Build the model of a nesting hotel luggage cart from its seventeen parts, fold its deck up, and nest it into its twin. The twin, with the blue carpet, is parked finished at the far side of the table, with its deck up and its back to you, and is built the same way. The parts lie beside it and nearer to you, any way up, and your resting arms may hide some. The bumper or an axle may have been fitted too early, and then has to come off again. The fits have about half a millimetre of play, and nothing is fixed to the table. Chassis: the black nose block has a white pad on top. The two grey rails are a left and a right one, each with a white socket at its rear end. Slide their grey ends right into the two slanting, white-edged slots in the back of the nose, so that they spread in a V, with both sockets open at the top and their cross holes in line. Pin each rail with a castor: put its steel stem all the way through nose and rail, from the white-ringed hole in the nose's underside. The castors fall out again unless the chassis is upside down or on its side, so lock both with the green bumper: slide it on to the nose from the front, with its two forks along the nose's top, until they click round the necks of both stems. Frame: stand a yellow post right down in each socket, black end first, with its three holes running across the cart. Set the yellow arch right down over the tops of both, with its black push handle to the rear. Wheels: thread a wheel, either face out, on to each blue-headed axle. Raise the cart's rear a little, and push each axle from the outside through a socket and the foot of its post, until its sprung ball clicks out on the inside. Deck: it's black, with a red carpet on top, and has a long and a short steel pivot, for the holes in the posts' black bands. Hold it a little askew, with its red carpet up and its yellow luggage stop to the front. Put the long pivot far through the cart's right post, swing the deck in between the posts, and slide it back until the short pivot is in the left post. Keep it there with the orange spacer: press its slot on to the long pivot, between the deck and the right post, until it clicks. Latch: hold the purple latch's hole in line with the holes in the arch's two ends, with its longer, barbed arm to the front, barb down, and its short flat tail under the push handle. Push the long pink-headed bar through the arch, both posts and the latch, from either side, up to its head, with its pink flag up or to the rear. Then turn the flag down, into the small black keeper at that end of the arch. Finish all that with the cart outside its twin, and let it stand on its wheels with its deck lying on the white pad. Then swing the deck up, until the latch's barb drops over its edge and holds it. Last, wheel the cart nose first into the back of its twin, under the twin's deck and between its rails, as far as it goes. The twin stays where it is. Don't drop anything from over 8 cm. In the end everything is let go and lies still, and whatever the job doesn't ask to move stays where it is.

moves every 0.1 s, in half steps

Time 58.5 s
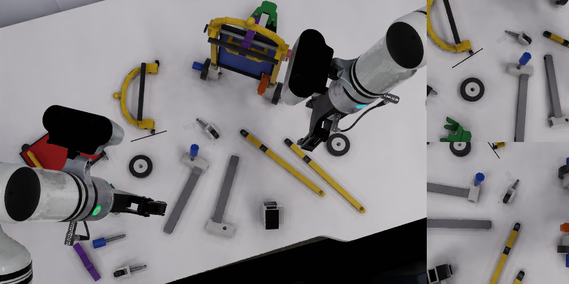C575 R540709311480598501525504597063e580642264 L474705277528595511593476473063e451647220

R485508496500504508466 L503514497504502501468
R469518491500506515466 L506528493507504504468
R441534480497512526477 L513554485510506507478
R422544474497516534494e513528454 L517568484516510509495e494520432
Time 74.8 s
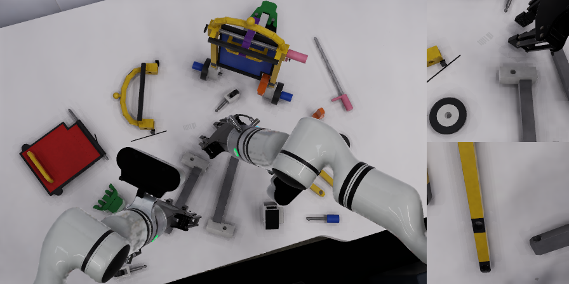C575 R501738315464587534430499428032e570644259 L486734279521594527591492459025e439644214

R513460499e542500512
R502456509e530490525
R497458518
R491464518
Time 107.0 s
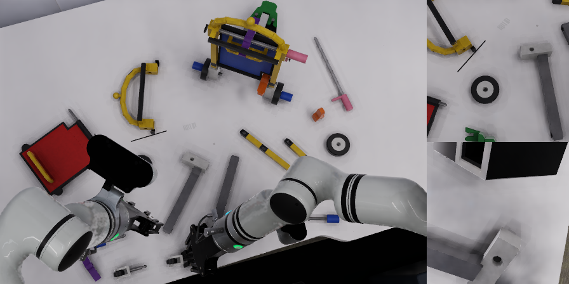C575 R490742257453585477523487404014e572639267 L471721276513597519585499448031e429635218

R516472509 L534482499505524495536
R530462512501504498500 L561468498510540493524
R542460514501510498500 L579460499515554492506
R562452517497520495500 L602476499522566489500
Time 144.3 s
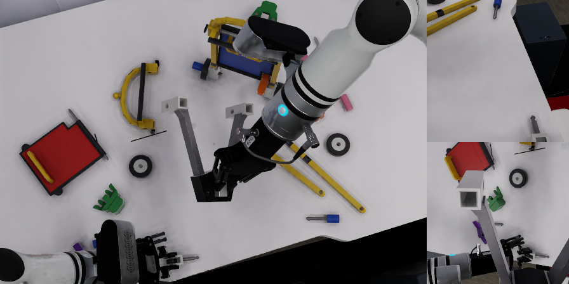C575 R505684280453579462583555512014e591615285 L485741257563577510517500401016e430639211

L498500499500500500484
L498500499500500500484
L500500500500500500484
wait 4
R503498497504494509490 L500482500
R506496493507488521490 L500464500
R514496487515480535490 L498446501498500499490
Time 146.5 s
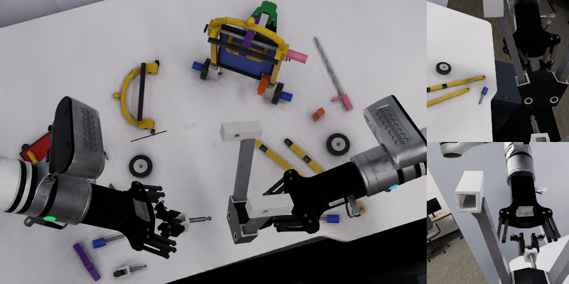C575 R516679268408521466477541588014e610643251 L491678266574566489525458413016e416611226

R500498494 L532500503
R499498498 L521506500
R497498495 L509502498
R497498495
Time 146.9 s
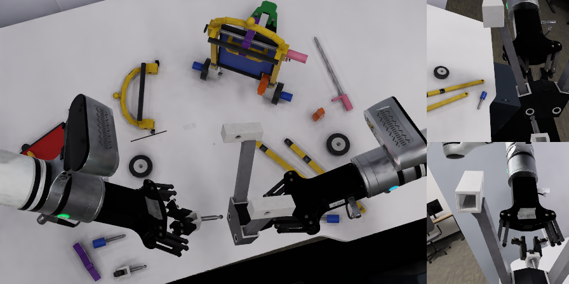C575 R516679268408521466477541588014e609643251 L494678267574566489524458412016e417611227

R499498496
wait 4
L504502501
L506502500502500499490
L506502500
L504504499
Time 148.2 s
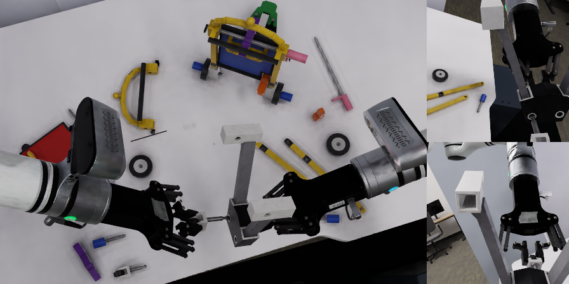C575 R516678267408520466476541588014e609643250 L496679266575566490524459412016e418612227

L504502501
L504502501
L504502501
L504502501
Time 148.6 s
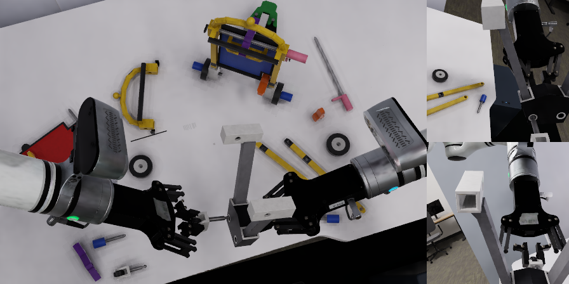C575 R516678267408520466476541588014e609643250 L497680267575566490524459412016e418612227

L506500502
L506500502
L506500502
L503500503
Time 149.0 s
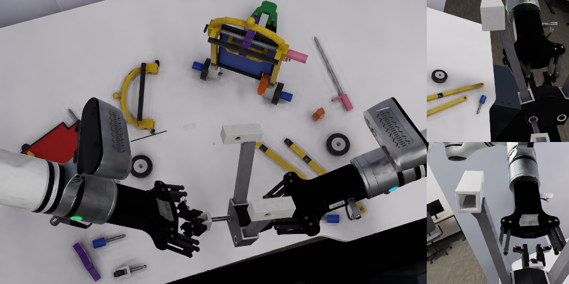C575 R516678267408520466476541588014e609643250 L498680267575566490524459412016e418613227

hold
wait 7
L510502501
L518506501
L523506500
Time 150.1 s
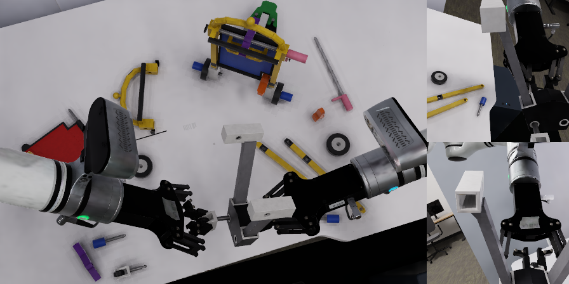C575 R516678267408520466476541588014e609643250 L500680267575566490524459412016e419613228

L522506502
L516504500
L513504499
L508502500
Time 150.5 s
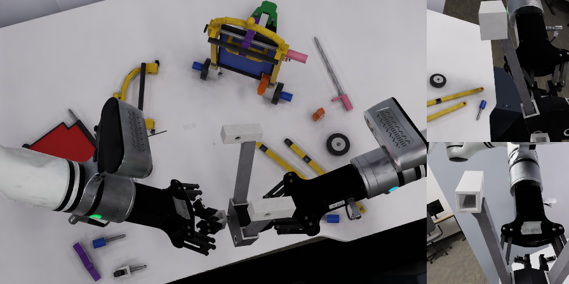C575 R516678267408520466476541588014e609643250 L503681267575566490524459412016e420614229

L508502500
L506502500
L506502500
L504502499
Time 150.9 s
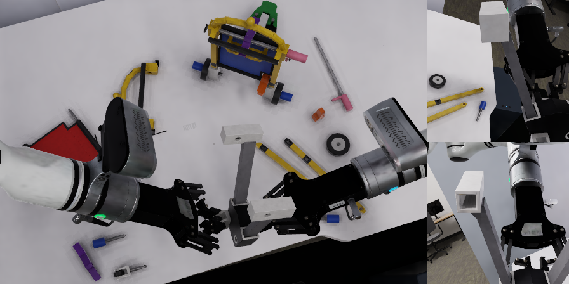C575 R516679267408520465476541588014e609643250 L504682267575566490524459412016e420614230

hold
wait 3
L502498499501500498514
L502498499501500498508
L502500499500500500506
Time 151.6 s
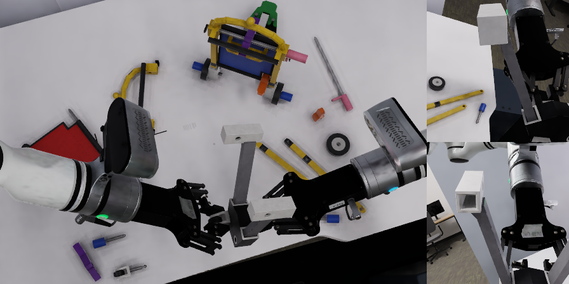C575 R516678267408520465476541588014e609643250 L505681268575565490524459412025e420615230

hold
hold
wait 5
L485486502
L469474506
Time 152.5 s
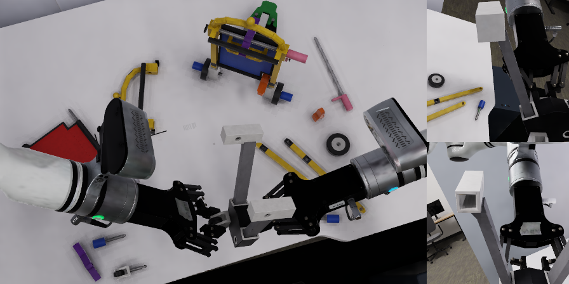C575 R516678267408520465476541588014e609643250 L503680267575566489524459412024e419614229

L453480506504500501507
L444494499505500504507
L433538486508498508505
L430574476513498512500
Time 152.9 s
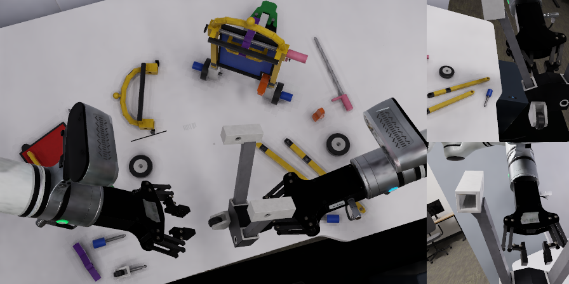C575 R516678267408520465476541588014e609643250 L491683266572569493525465409030e416612223

L421602464514500516500
L419608463516500519500
L415610462517498519500e493540428
L415610462517500519500e499544427
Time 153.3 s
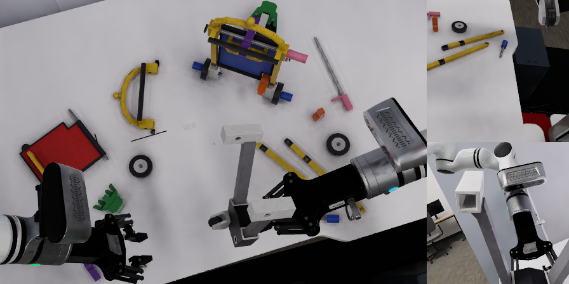C575 R516678267408520465476541588014e609643250 L474705258562578501527481406030e413618210

L417612462516500517500
L418610465516498517500
L427600465514498516500
L436590468512498516500
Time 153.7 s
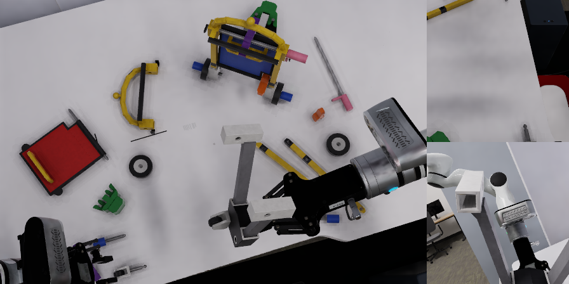C575 R516678267408520465476541588014e609643250 L458726251552585510527495404030e415625200

L454564479509498511500
L469544483507498506500
L487520496
L496506499
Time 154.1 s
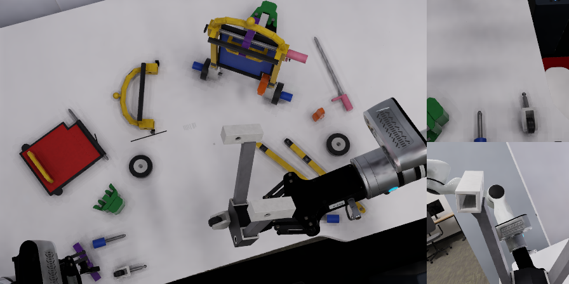C575 R516678267408520465476541588014e609643250 L453734248548587514527500404030e417628196

L501500504
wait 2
L515506506
L528512510499500502500
L535516510
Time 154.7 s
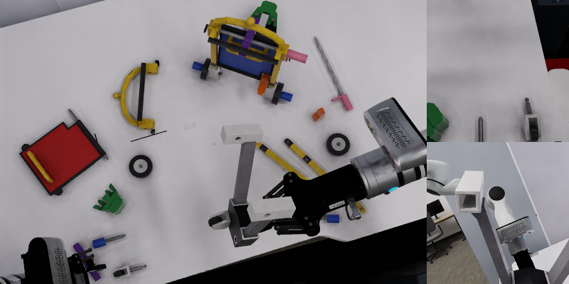C575 R516678267408520465476541588014e609643250 L456735250548587514528500404030e418630197

L530518510
L523522506
L517524505
L513522504500498500493
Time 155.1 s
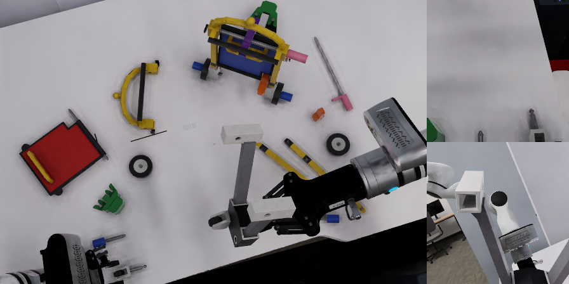C575 R516678267408520465476541588014e609643250 L460739251548587514528500404030e421632199

L512520503500498500493
L508514500500500500495
L504506499
L500502500499502502475
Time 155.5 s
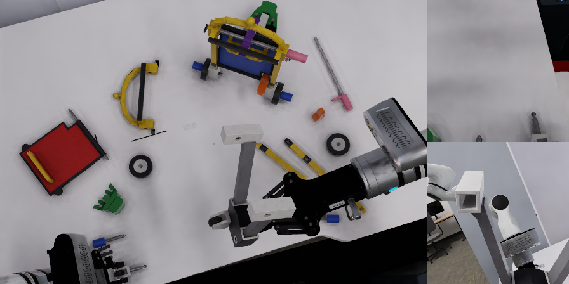C575 R516678267408520465476541588014e609643250 L462741251548587514529500404020e422634200

L498500499499500502475
L499500502500500500484
L498500499500500500484
L500500500498500499484
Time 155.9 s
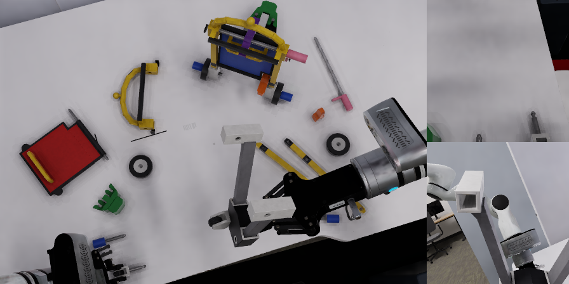C575 R516678267408520465476541588014e609643250 L461741251547587514528500404016e422634200

hold
hold
hold
hold
R493498502490506497490 L500482500
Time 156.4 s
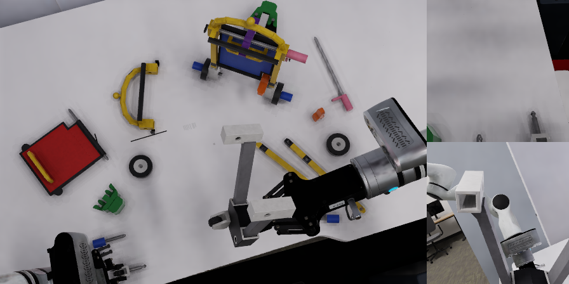C575 R515678267408520466477543588014e609643250 L462741251548587514528499404016e421633200

R488496505483510495490 L500462500
R479494507471518494490 L501446504504506499490
R472490511460526493490 L502442507504512499490
R466488511449530496490 L510420525510522494490
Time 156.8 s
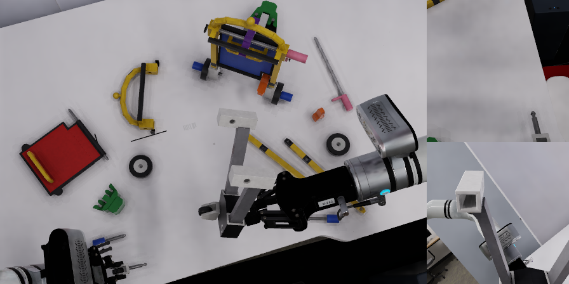C575 R511677270405518475492564577014e610645245 L463730253550586513522501403016e417628200

R461488512444532499490 L517402542515532492490
R464488511448528500490 L525386553518538488490
R468488510454524502490 L529380552520542487490
R477490508468516504490 L530376556522542487490e495474546
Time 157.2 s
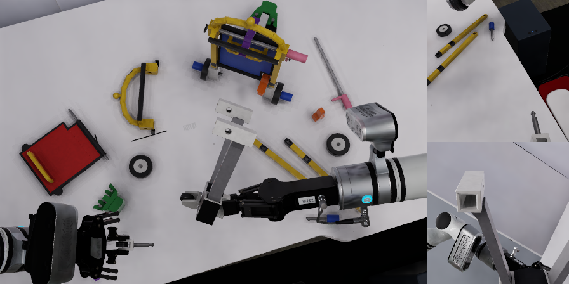C575 R505675272402512488505586550014e608647238 L468707263560580509496514401016e414620208

R484494504478510504490 L531376554523540486490e501476550
R491496502489506503490 L529378552523538486490
L529378552525538486490
L526392549523532486490
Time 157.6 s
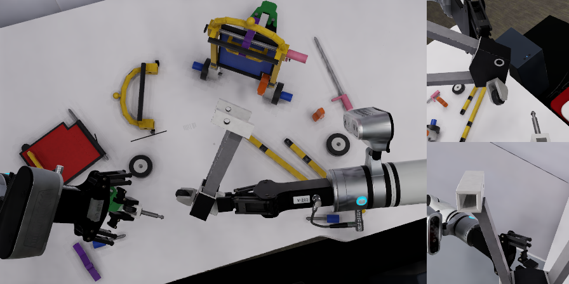C575 R503675273401510491505590544014e607648236 L475683273570572504472532410016e414615218

L524408540520526487490
L525438522515518492490
L530458512510512494490
L530484498505506497490e507510504
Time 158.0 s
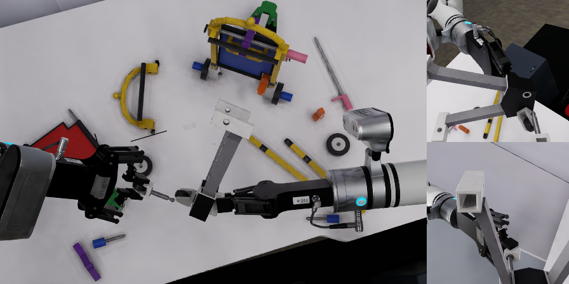C575 R503675273401510491505590544014e607648236 L480671278574567502464542417016e416612224

L533494493e505516495
Re509496507 L519504491
Re509496507 L504502499
hold
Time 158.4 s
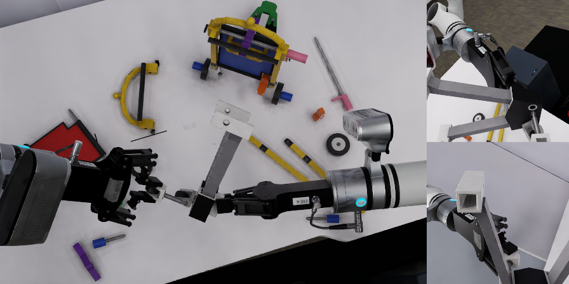C575 R503675273401510491505590544014e608648237 L483671276574567502464543417016e416614223

hold
hold
hold
hold
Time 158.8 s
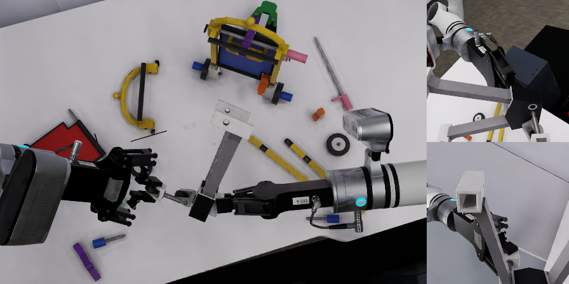C575 R503675273401510491505590544014e608648237 L483671277574567502464543417016e416614223

hold
hold
L502500499500502500490
L505502497
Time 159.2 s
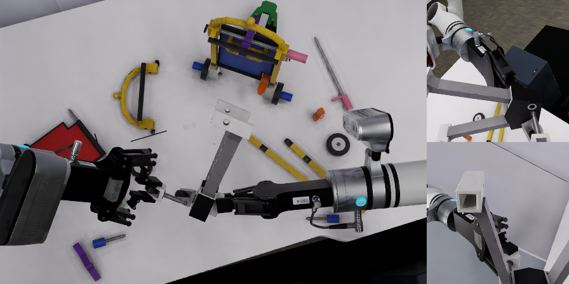C575 R503675273401510491505590544014e608648237 L483671277574567502464543417016e416614223

L507502498
L507502498498502499490
L505502497
L505502497
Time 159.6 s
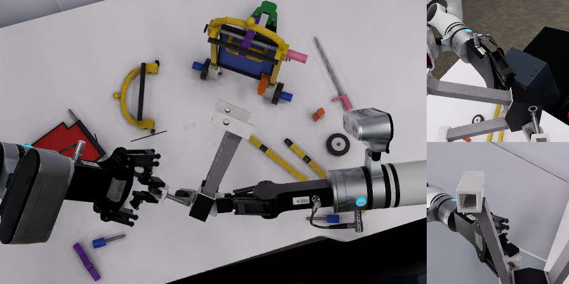C575 R503675273401510491505590544014e608648237 L484671276574567501463542417016e417614224

L507500496
L507500496
L505502495
L505502497
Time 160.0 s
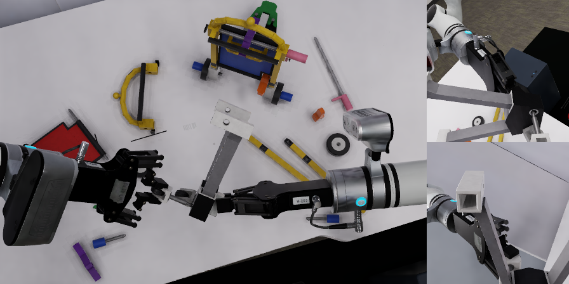C575 R503675273401510491505590544014e608648237 L485671276575567501463542417016e417615223

L505502497
L505502495
L507502496
L507502496
